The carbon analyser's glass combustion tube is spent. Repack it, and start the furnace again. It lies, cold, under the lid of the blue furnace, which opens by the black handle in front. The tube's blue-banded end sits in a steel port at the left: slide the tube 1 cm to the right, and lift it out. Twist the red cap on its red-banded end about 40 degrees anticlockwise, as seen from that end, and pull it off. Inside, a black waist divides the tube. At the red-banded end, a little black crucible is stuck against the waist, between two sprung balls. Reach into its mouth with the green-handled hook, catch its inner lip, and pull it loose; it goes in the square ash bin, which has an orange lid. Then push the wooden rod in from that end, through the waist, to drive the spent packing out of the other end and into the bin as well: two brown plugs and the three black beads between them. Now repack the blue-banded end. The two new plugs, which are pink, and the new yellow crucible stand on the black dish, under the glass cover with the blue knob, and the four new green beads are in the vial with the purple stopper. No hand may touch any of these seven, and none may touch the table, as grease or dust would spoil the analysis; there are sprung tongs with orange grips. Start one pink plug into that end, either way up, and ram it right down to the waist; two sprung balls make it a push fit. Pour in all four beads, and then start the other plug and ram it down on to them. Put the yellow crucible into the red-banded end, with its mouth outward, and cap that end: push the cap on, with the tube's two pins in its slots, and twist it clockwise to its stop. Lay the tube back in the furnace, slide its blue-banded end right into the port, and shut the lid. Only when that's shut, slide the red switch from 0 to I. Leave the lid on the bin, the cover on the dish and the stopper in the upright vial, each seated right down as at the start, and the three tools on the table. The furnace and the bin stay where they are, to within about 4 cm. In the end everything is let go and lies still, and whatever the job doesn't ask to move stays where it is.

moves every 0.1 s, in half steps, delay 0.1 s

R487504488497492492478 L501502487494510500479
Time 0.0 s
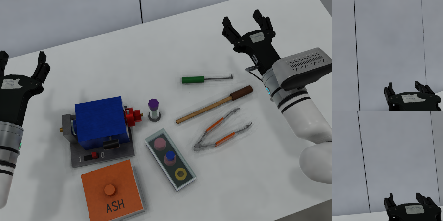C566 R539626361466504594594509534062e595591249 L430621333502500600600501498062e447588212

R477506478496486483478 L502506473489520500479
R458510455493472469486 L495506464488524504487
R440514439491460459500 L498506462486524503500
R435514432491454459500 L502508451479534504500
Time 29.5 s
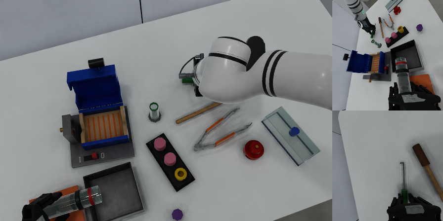C566 R518666346497590544504544410017e557561283 L448652266525574562524557422034e424565168

R494394487499518508490
R482418460495544522490
R476454436489574537490
R471484417486582540490
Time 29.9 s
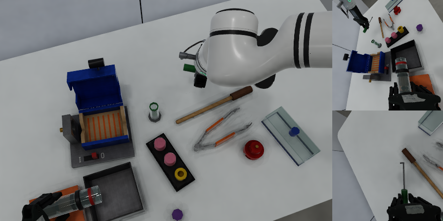C566 R517650340498591542473540412017e563551290 L448652266525574562524557422034e424565168

R475492423488586536490
R472500420488584534490
R470500421488584534490
R472500420486586533490
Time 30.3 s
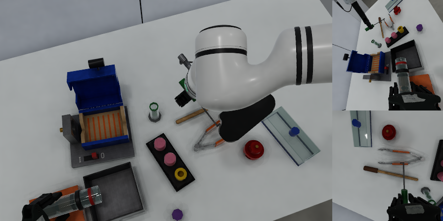C566 R512648324498594535416517449017e563553290 L448652266525574562524557422034e424565168

R474500420487586532490
R474502420488588530490
R472502420486588529490
R472504420487588527490
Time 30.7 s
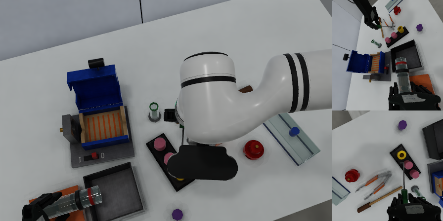C566 R508649308497596528401493514017e561559286 L448652266525574562524557422034e424565168

R471506422488588525490
R471506417487590523490
R472506420485590522490
R458506423486580518490e462512472
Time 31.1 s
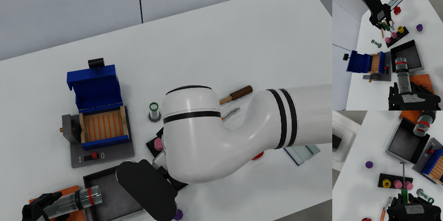C566 R503650292497598522436481575017e557566280 L448652266525574562524557422034e424565168

R446504426490570515490e447496472
R443502453497534507490
R448502473497506501490
R471500491
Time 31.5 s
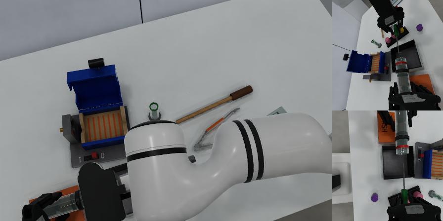C566 R493651280496598517471483594017e549567275 L448652266525574562524557422034e424565168

R488498497e490486503
Re499488508
R498498506
hold
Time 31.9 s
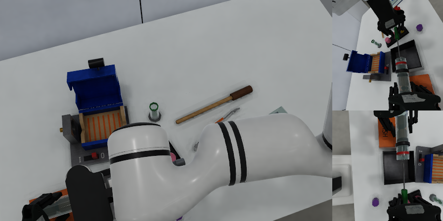C566 R490651279496599516471483594017e545565274 L448652266525574562524557422034e424565168

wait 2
R494500500
R487498499
R485498494
R484500491e482474501
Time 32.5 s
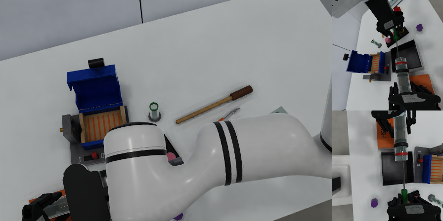C566 R489650280496598517472483594017e544564274 L448652266525574562524557422034e424565168

R488500493500498500490e483472506
R490498504
R489500500
R487500495
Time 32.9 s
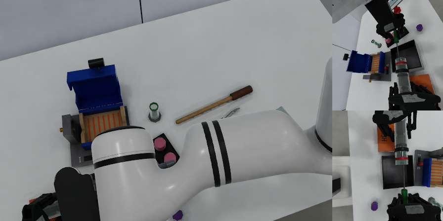C566 R486650279496598517471482594017e541560274 L448652266525574562524557422034e424565168

R486500492501500498490e479476494
R487500495e480474496
R490498504
R490498503
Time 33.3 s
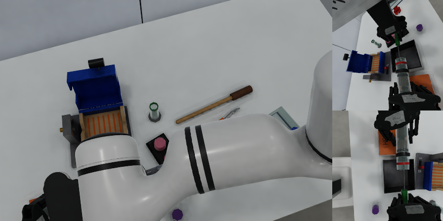C566 R484650278497598517471482594017e537557272 L448652266525574562524557422034e424565168

R487500495
R486502492
R484502491e483480493
R500500500500500500490
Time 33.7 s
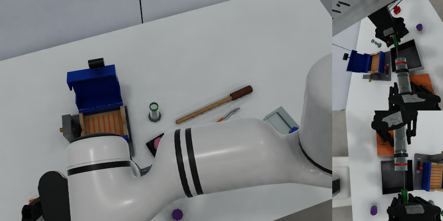C566 R483650278498598518471482594017e535556270 L448652266524574562524557422034e424565168

R500500500500500500490
R502502496
hold
hold
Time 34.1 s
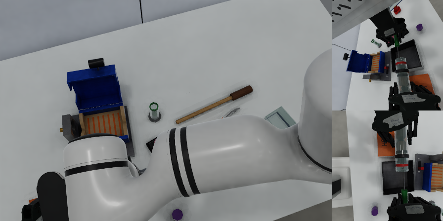C566 R482650277498598517471483594017e534554271 L448652266524574562524557422034e424565168

R516500502
R533500509
R543500515502498501490
R542500515
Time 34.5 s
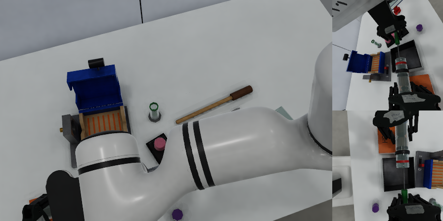C566 R486650278498598517472483594017e537554274 L448652266525574562524557422034e424565168

R527502509e524488527
R510500506e507488514
R498498504
hold
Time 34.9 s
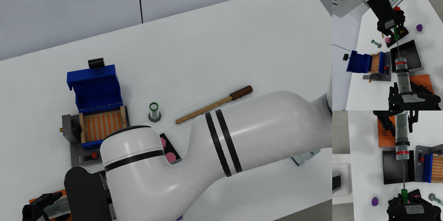C566 R490651279498598518471482594017e541553278 L448652266525574562524557422034e424565168

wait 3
R494500498
R489500495
R488500493
R486498492
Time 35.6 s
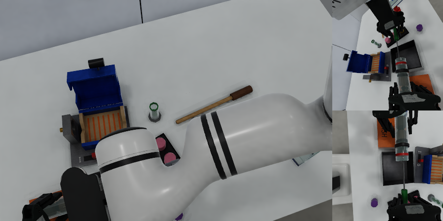C566 R489650279498598518471482594017e540553277 L448652266525574562524557422034e424565168

R486500492
R486500492498498499490e482484491
R488500493e480480490
R487498501
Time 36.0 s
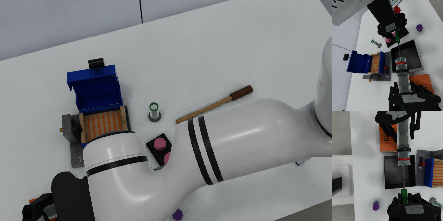C566 R486650277498599517470483594017e537552275 L448652266525574562524557422034e424565168

R487498501
R491500494
R491500494
R491500496
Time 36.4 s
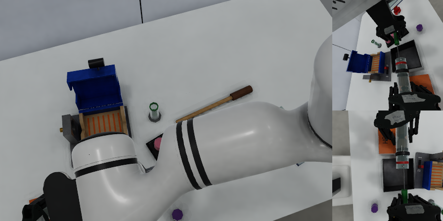C566 R484650278498598518470482594017e535550273 L448652266525574562524557422034e424565168

R487500495e482488486
R486502492e481486484
R486500498
R489502495
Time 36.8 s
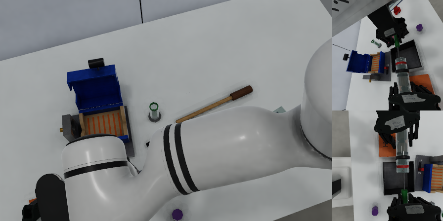C566 R482650277498598517470483594017e532548271 L448652266525574562524557422034e424565168

R493502495
R497502497
hold
hold
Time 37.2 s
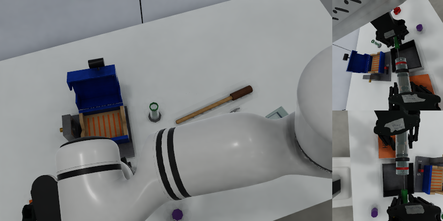C566 R480650277498598518470482594017e531548269 L448652266525574562524557422034e424565168

R500500496
R500500496
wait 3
R501504498
R503508497
R511506500
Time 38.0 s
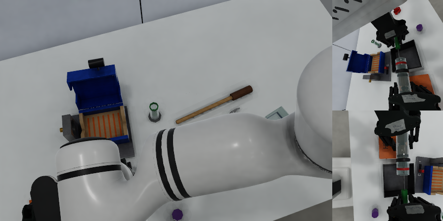C566 R480650276498598517470483594017e531549269 L448652266525574562524557422034e424565168

R515502506
R520502508
R522502509
R522500509e507484516
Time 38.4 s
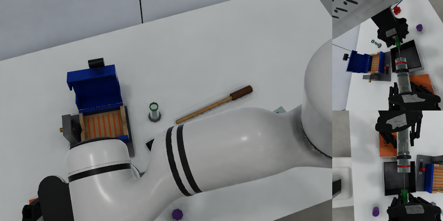C566 R482651276497598517470483594017e533548272 L448652266525574562524557422034e424565168

R520500508e506482513
R511498511
R501496507
R499494508
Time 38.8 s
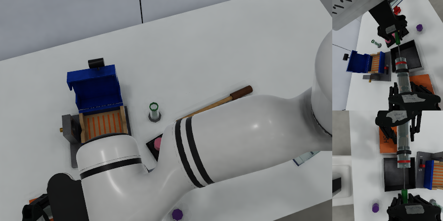C566 R485651277498598517470483594017e534546274 L448652266525574562524557422034e424565168

R496492509
R499496508
R502498505
R507500503
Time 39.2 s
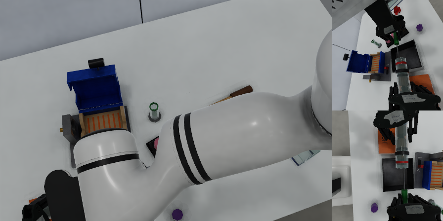C566 R484650278497598517470483594017e534546274 L448652266525574562524557422034e424565168

R511502505
R514504508
R514502508
R510500506
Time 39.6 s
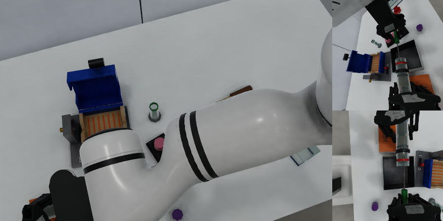C566 R486650278498599517470483594017e535546275 L448652266525574562524557422034e424565168

R505500504
R502500505
R502500505
R502500505
R502500505
hold
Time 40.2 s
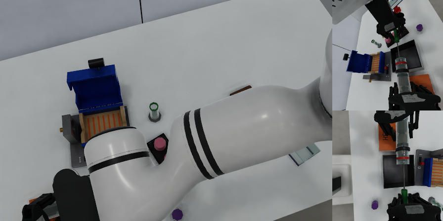C566 R487650279498598517470483594017e536546276 L448652266525574562524557422034e424565168

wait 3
R512500503
R523500507
R548494520
R569488528
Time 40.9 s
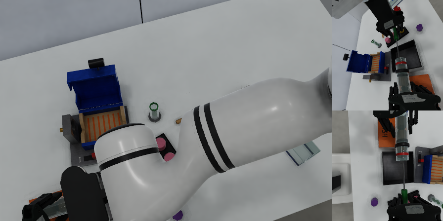C566 R491650280498598517470483594017e539545279 L448652266525574562524557422034e424565168

R577488559504496502490
R574490584506494502490
R572492600506494502490e594504545 L503494503491498505490
R566494602506494502490e594510534 L504488506485496511490
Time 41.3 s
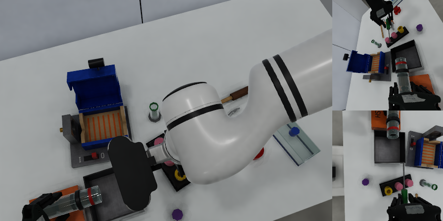C566 R505648294496598520466480592017e554541289 L448652266524576561525556421034e424566169

R567498601504498502490 L514474519475496524490
R565496602505498504490 L522472520464492531490
R566498604505498504490 L527464530468496530490
R569500606506498502490 L528470526470498527490
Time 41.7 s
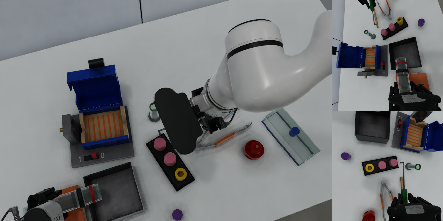C566 R518647315493597523462476589017e571542294 L449649267506590543523541412034e426573182

R567498607506498502490e565512500 L523480522471498525490
R565498606507498505490e557516497 L521484522471498523490
R559510599507500505490 L518486518471498523490
R558522592505498504490 L519486516471498523490
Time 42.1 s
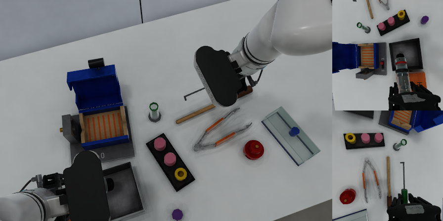C566 R532647336490596527458471586017e582544294 L452645270488597522522524405034e430577212

R537554558 L518488514475498518490
R518580529 L515492510481496514490
R499582502 L507496505490498509490
R500570500 L504498502
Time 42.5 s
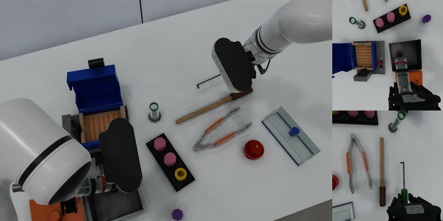C566 R539659347489595529457469585017e582552292 L454643273476597507522512403034e438575231

R496546498 Le492486510
R497524497 Le488484508
R496508500502502501514 L495500502
R496504498500500500509
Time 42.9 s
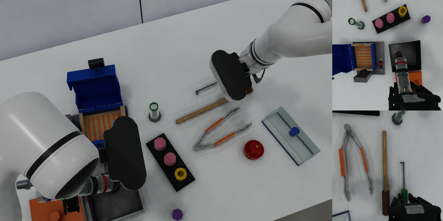C566 R539667347489595529458469585017e578558290 L455643273475597506522512403034e438573233

R497504497500498500506
R497502497
R497500497
hold
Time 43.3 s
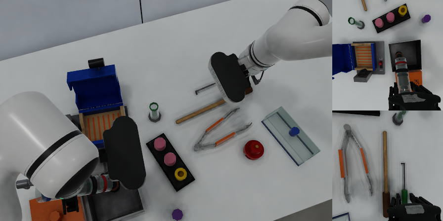C566 R538667347489595529458469585025e578559290 L454643273475597506522511403034e438573233

hold
hold
R500478500 L514498502506500491490
R501458503 L526496504511500483490
R510438487494496510500 L551492508519502469490
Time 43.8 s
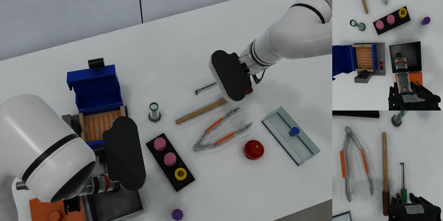C566 R539664347489595529459469586025e581557290 L456643273479597508522513403034e437573230

R521428465487492521500 L567490510525502459490
R541464447479490530505 L574500508529502456490
R545502436476490538505 L572510508527500455490
R538532455481500525500 L576520505526500452490
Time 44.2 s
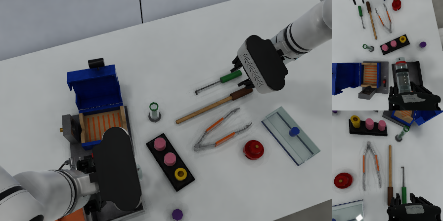C566 R543655338470594517456471585028e597551290 L470642276507596526525524406034e432578216

R518540482490504513500 L576526505526500452490
R496524490495502507500 L574530504524500451490
R500508494 L572530503522500451490
R496498500 L550524503517496464490
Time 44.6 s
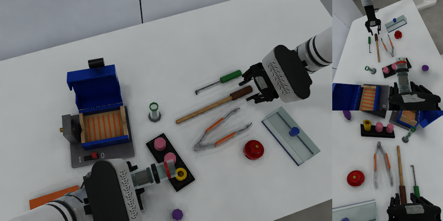C566 R547661334463592511459473587029e602558286 L487646278540581543530532410034e434584195

L533518503511496474490
L519508501505498487490
R496500498 L504504502
hold
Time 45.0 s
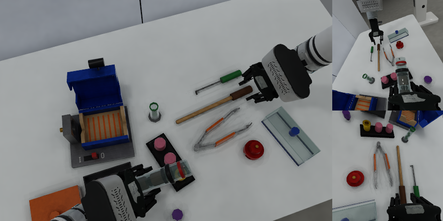C566 R547661334463592511459473587029e602558286 L493650278550571549537533413034e437585187

L504496502
L504498502
L504498502
hold
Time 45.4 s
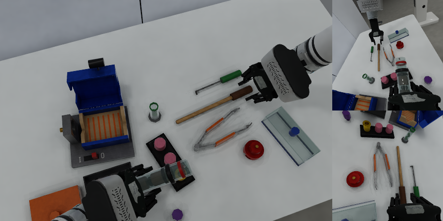C566 R547661334463592511459473587029e602558286 L493650278550571549537533413034e437585187

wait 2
R492518503
R482536508502498501500
R483534506
R491522505
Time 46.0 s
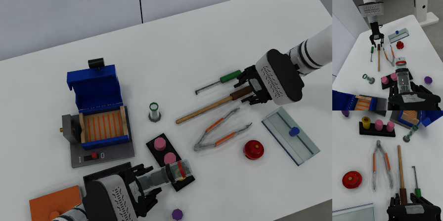C566 R544665335462592511458472586029e598561286 L493650278550571549537533413034e437585187

R498510504500502500478
R499502502500502500478
R499500502500502500487
R499500502500500500490
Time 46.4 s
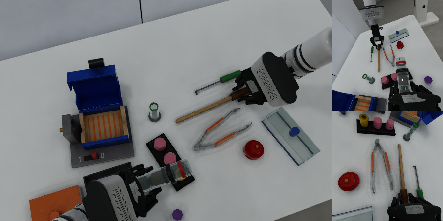C566 R544667335462592511459472587019e595563285 L493650278550571549537533413034e437585187

R501500503500500500490
R500500500500500500490
R503482499
R505464498
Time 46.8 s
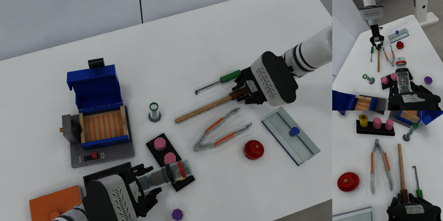C566 R543666335462592511459472587019e596561286 L493650278550571549537533413034e437585187

R512432487502500496490
R512408470503502493490
R516412440506500490490
R521428411508502486490
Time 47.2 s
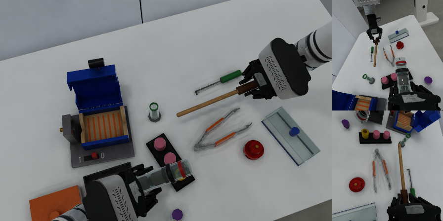C566 R545652331465593514462473589019e606550287 L493650278550571549537533413034e437585187

R523440395507502483490
R521440394508500481490
R524442398508502481490
R523442401507502483490
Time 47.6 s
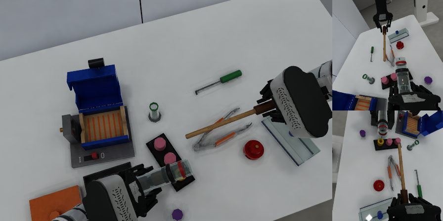C566 R550639311478595520465473590019e614534286 L493650278550571549537533413034e437585187

R516456424505500487490
R507470451504498491490
R504486480
R500494496
